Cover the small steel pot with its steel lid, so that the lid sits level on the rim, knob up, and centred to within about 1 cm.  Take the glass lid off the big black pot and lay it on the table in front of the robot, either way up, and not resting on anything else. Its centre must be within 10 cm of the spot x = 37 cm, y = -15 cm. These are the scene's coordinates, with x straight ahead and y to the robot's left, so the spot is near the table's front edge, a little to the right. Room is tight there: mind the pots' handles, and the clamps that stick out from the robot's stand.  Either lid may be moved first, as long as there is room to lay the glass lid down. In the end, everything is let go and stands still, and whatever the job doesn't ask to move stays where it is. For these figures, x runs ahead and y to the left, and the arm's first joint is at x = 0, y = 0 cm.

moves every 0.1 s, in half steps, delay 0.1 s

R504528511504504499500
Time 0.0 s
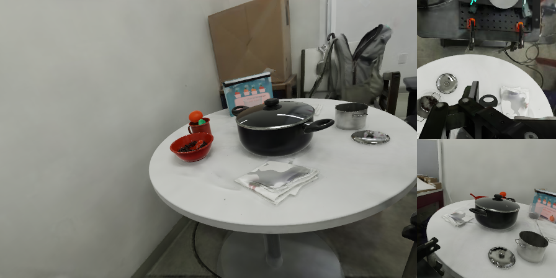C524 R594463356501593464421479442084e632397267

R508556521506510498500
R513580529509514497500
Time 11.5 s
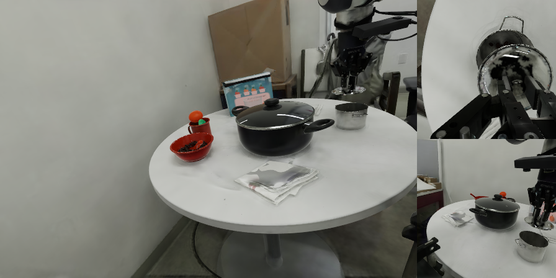C524 R606554416500600500401500486019e605413327

hold
hold
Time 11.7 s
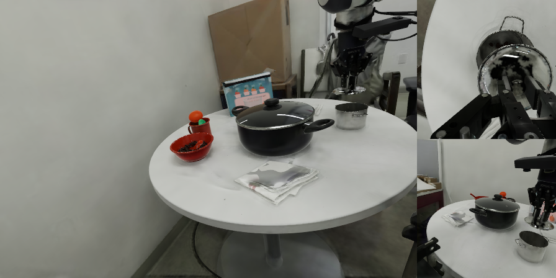C524 R607555416500600499401500486019e605413328

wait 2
R504520494
R507536489
R508548486
R509550488
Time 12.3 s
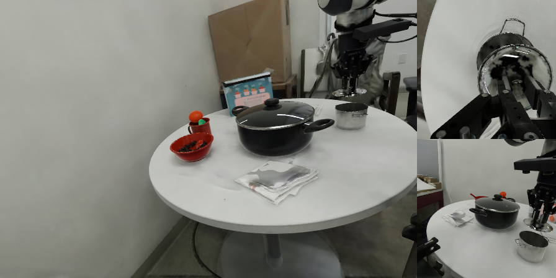C524 R607558415500600498401500486019e605415330

R507544491
R506528493
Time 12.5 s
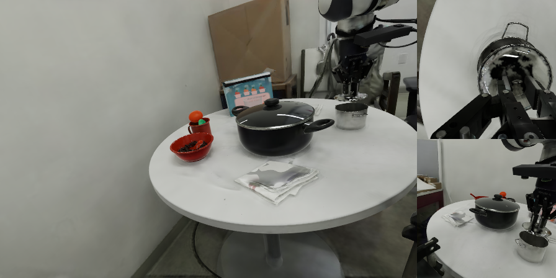C524 R608562414501600497401500486019e604416331

R502522495
R501516497
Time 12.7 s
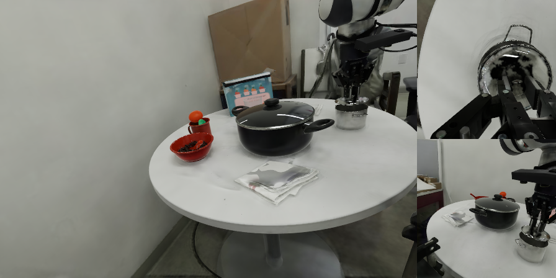C524 R608563414501600497401500486019e604417332

R501516497
R501518497
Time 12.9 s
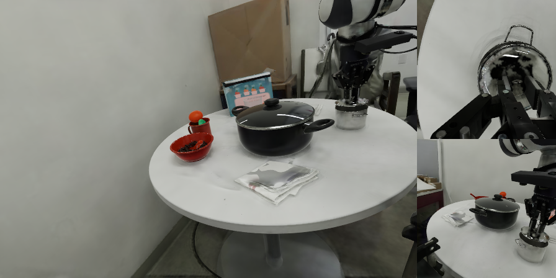C524 R608565414501600497401500486019e604417333

R501520497
R502520499
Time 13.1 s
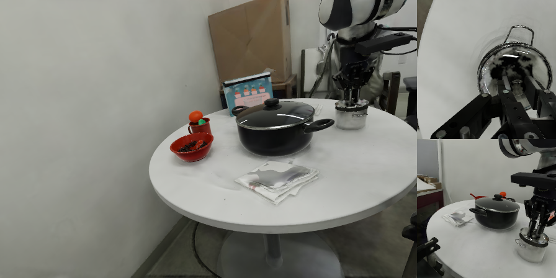C524 R608566413501600497401500486019e604418333

R502514499
R503508501
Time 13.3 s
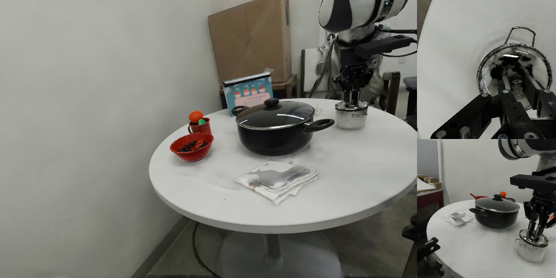C524 R608567413501600497401500486019e604418334

R503504501
hold
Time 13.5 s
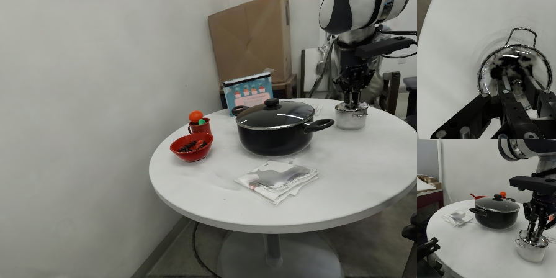C524 R608567413501600497401500486019e604419334

hold
R501502504
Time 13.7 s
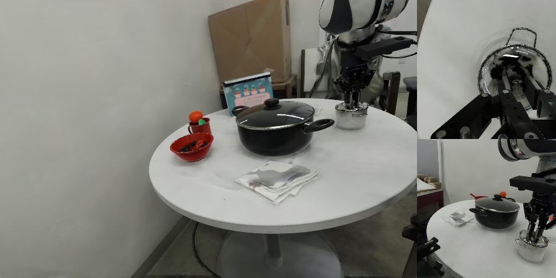C524 R608567414501600498401500486019e604419334

R501506502
R502506499503500501524
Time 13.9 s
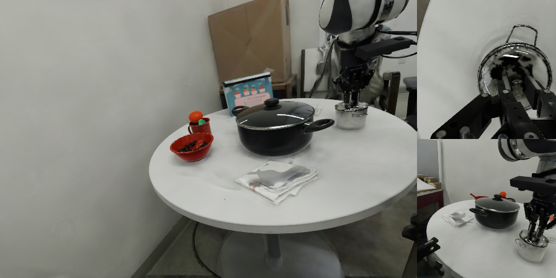C524 R608567414500600499401500486019e604419334

R501504497503500501524
R501502497500500500524
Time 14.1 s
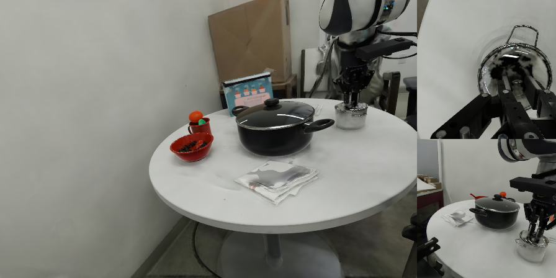C524 R608568414500600500401500486032e604419335

R500500496500500500515
R500500496500500500506
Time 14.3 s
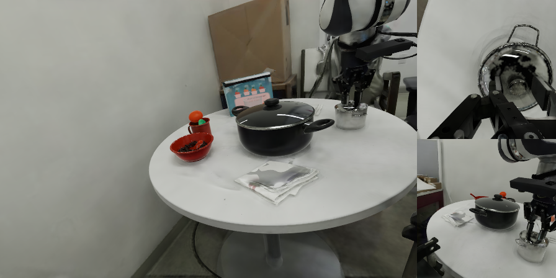C524 R608568414500600500401500486043e604419335

R500500496
hold
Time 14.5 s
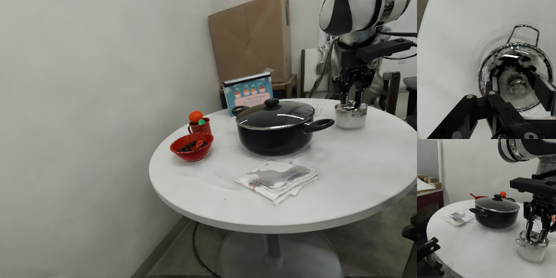C524 R608568414500600500401500486043e604419335

hold
hold
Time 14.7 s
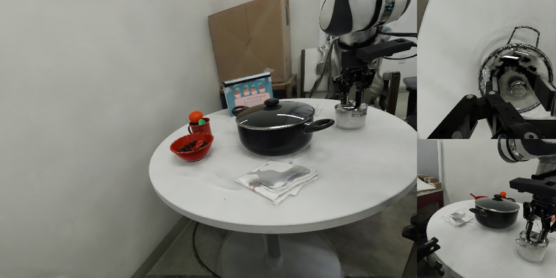C524 R608568414500600500401500486043e604419334

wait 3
R497476499
R497454499
R486416497500490500506
R477386489498480501506
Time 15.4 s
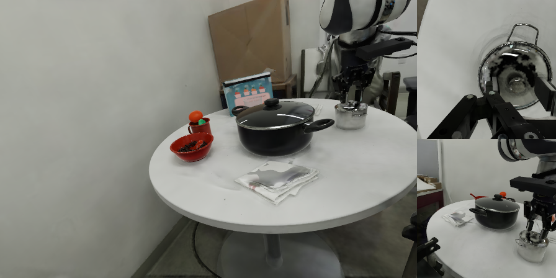C524 R607563415499600501401499484045e605417332

R447374477497470499516
R422374469497466497511
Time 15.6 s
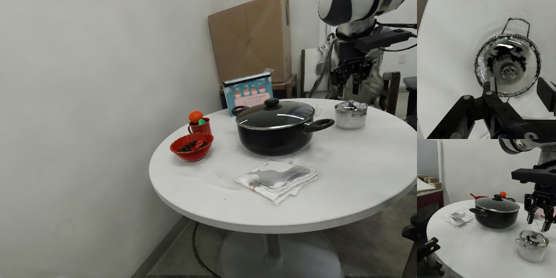C524 R604557416499600502402499479049e605414328

R410404463497468497520
R409432461496472495512
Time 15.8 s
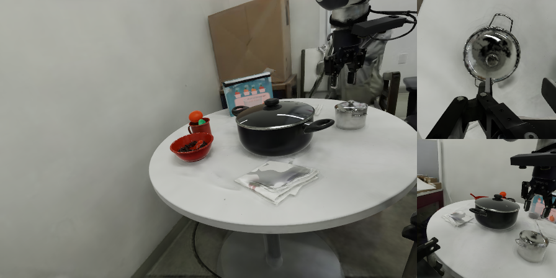C524 R596548415498600502404499470059e605410323

R416454463496476495510
R447474471495484493500
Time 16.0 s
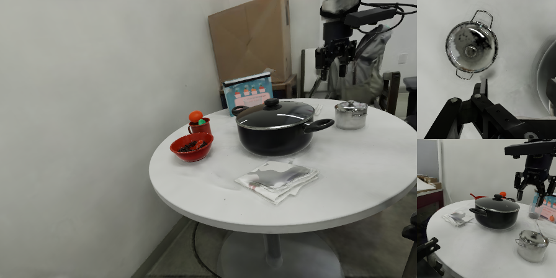C524 R589544413497600502407498463069e604408319

R448478474495484493508
R442476476495484493509
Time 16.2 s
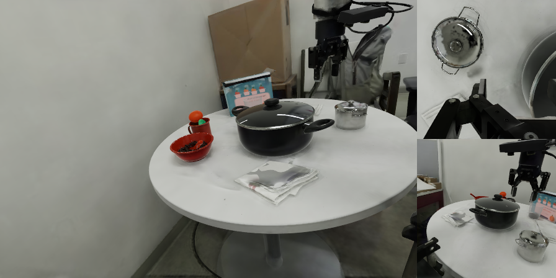C524 R584543411498600502409498459071e603407318

R430470477496482495507
R444472482496486495500
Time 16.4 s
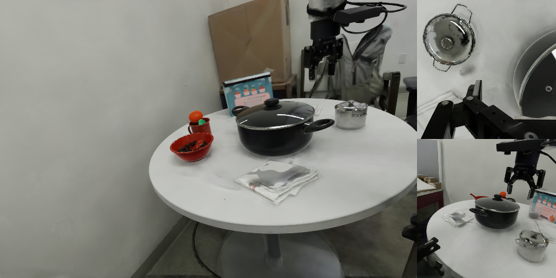C524 R577542409497600501411498454078e602406317

R441468485498486494500
R438466489497484492500
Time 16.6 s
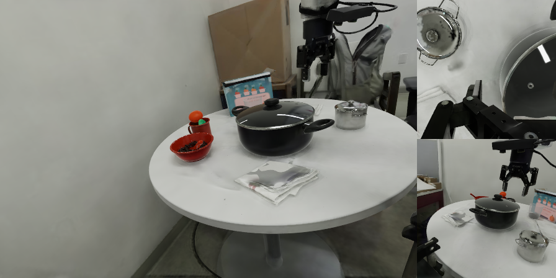C524 R573541408497600501413498451078e602406316

R432464489497482492500
R443470491497486492500
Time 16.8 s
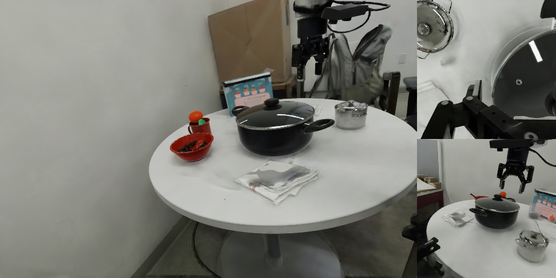C524 R568539407497600501416498446078e601406315

R450472493497492492500
R462476495497496492500
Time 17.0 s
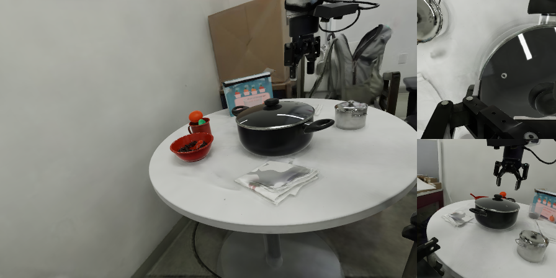C524 R563537406497600501418498443078e600406314

R466478495497498492500
R471480498497500492500
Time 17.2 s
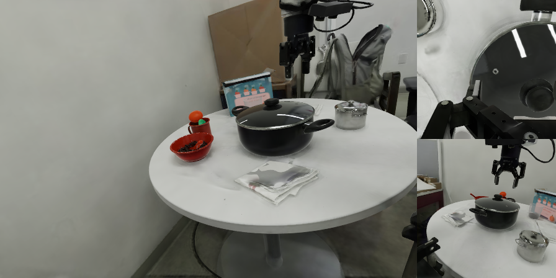C524 R559536405497600500419498442078e599406314

R478482498497502492500
R483484500499502492500
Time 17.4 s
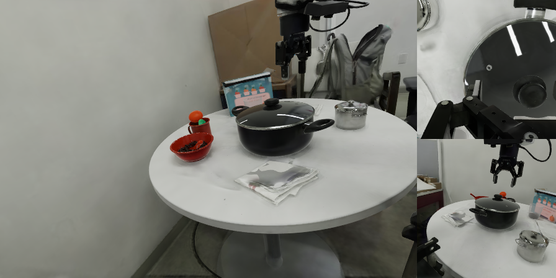C524 R556535405497600500419498441078e599406313

R487486500499502492500
R487486500499502492500
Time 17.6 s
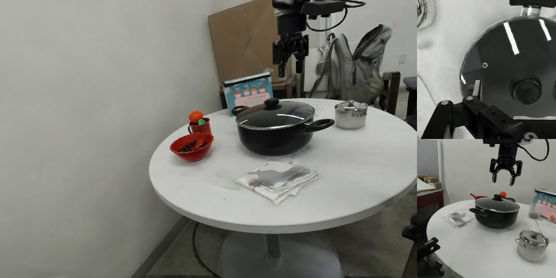C524 R555535405497600501419498441078e599406313

R487486499497502492500
R487486499497502492500
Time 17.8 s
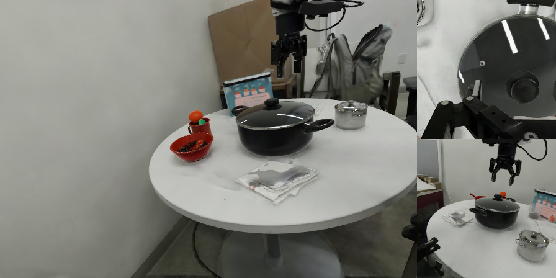C524 R554535404497600501419498441078e598406313

R492488501497502492500
R499490503499502492500
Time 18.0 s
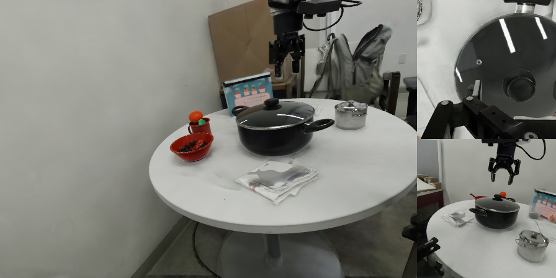C524 R552534404497600500420498440078e598406313

R503492503499502492500
R506492504499504492500
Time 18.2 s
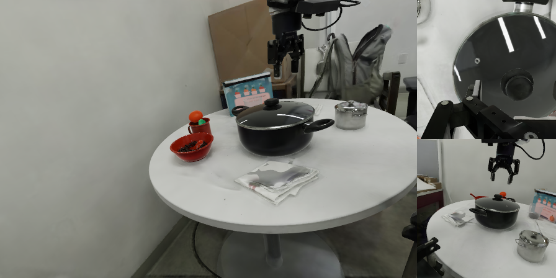C524 R552534404497600500420498440078e598406313

R506492504499504492500
R506492504499504492500
R503494503498502494500
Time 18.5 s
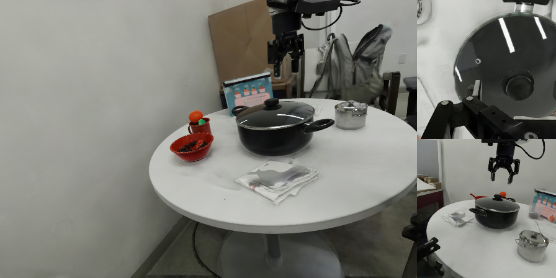C524 R553534404498600500419499441078e598406313

R503496503
R503498503
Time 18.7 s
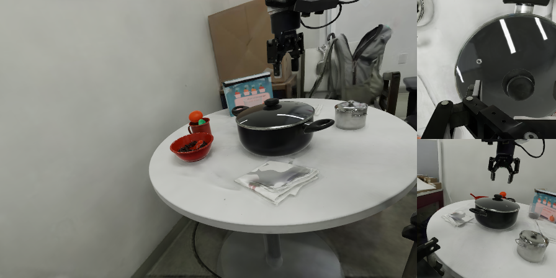C524 R553533404499600500419499441078e598406313

R503502503
R503504501
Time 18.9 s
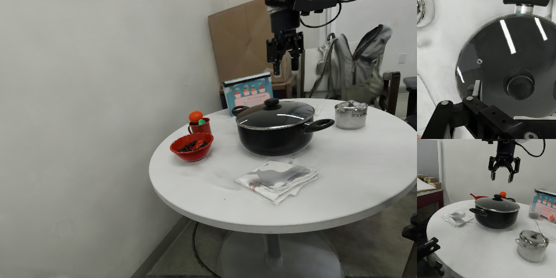C524 R553532404500600500419500442078e598406313

R501504502
hold
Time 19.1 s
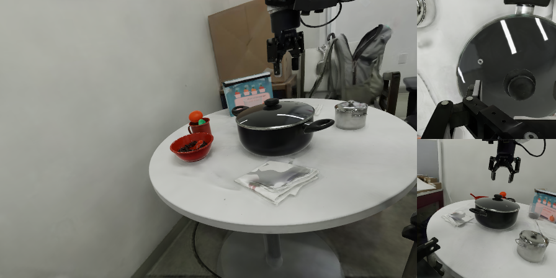C524 R553532404500600500419500442078e598406313

R498504501
hold
hold
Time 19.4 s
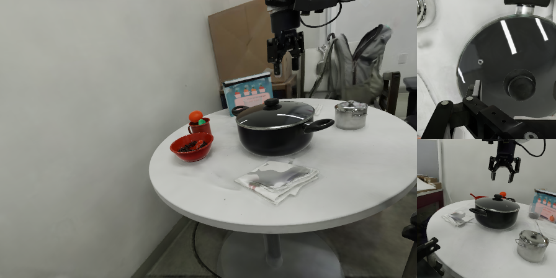C524 R553533404500600499419500441078e598406313

hold
hold
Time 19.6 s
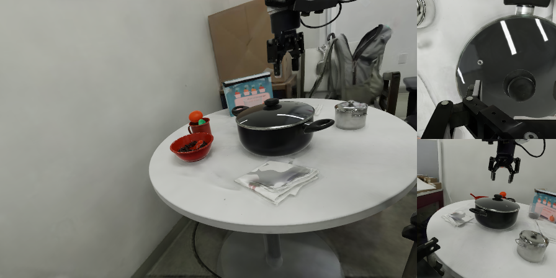C524 R553533404500600499419500441078e598406313

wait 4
R476516511
R452530520
